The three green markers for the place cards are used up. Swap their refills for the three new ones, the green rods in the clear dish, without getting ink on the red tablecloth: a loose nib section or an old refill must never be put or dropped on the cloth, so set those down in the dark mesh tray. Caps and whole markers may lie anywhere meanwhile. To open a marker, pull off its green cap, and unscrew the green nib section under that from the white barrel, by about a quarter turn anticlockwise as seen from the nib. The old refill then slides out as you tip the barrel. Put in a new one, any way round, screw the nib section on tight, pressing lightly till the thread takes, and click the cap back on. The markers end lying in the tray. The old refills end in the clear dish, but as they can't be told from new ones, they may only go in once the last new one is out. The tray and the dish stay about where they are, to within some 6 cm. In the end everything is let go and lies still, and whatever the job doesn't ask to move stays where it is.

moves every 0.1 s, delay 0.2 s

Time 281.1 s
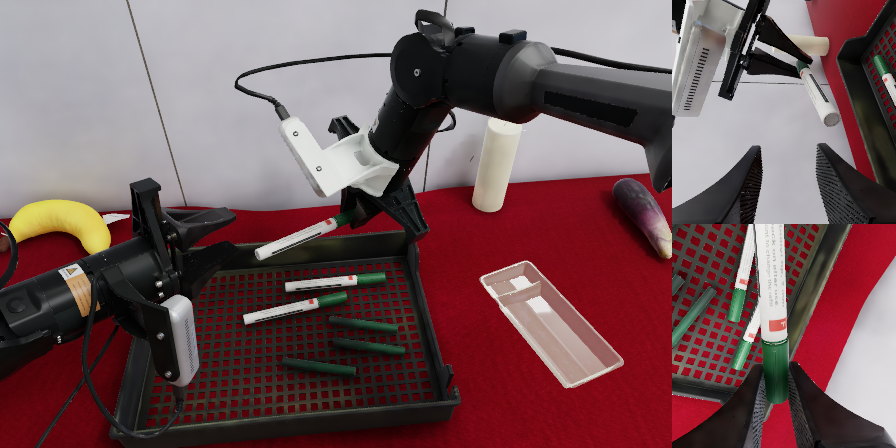C543 R506609368472594519447468578014 L475595353571520567491598481034

R479526484496500495490 L476487504494485498500
R478526484497501494490 L476486503494485498500
R477529483497500493490 L475485500493485497500
R476530483497500493490 L475485498492484496500
R477529484498500494490 L476486497493485495500
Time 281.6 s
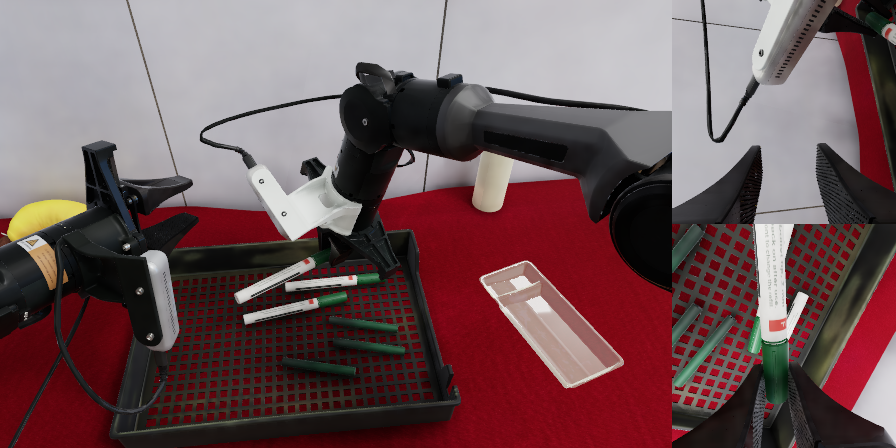C543 R498621362481597514444477579014 L464586356554524581497596473034

R477530483499501494490 L476486495493485494500
R476530482499501494490 L475486493493485493500
R477527484500501494490 L477488492493486494500
R483529488500500496490 L475486488493484491500
R489532491 L472484484492483489500
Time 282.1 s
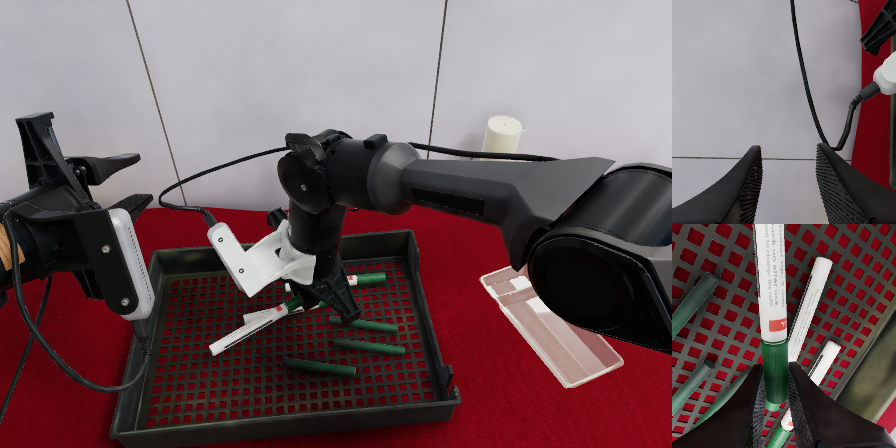C543 R489634355490599513441484579014 L453578355537527589512593466034

R493528496 L471483479492482486500
R495522499 L471485476491482485500
R497513499 L474488474491483485500
R497506499 L477491474491484485500
R497503499500501500514 L486496483494490490500
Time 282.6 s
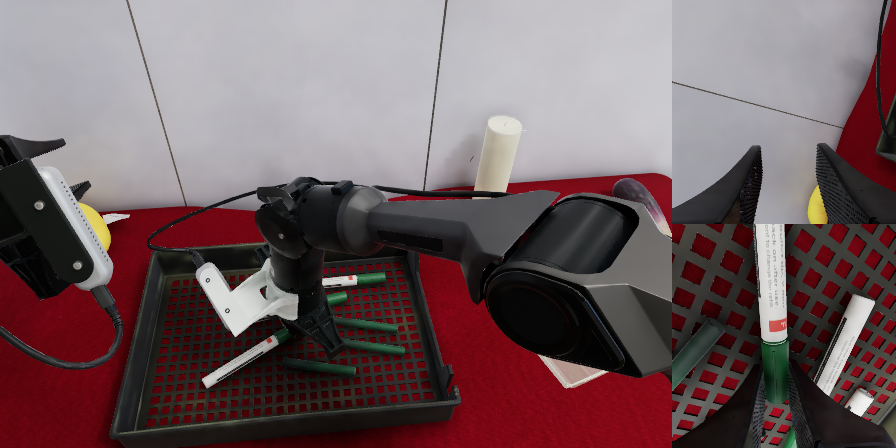C543 R487643353492599512441485579014 L442571348521530593534587465034

R498503498500501499507 L494499492497495495500
R498503498 L499500497
R498503497
R499490497499501499500
R501477496499502500500
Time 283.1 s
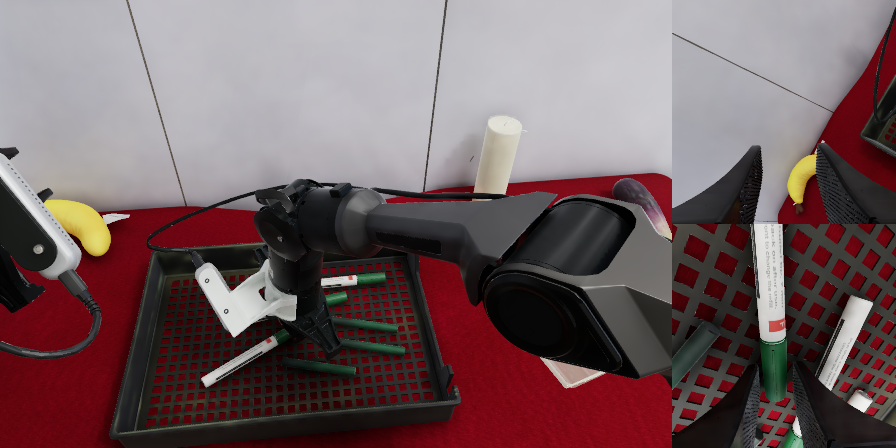C543 R487644353492599513442485580021 L437569343514533593548580464034

R504478493497509500500
R506482490496516501500
R507488488496521501500
R509493486496523500500
R510495485495523500500
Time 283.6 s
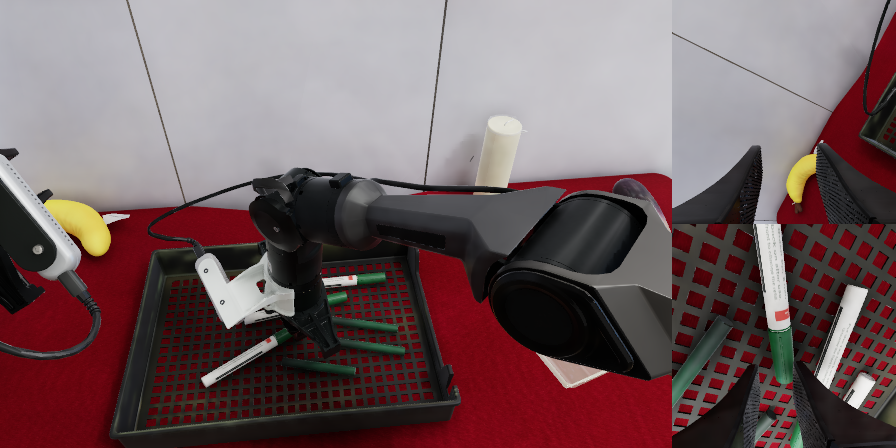C543 R489639351495599511453488587021 L437569342514533593548580464034

R510495486495523500500
R511494486496523499500
R510494486496523499500
R506494490498516500500
R506494491498514500500
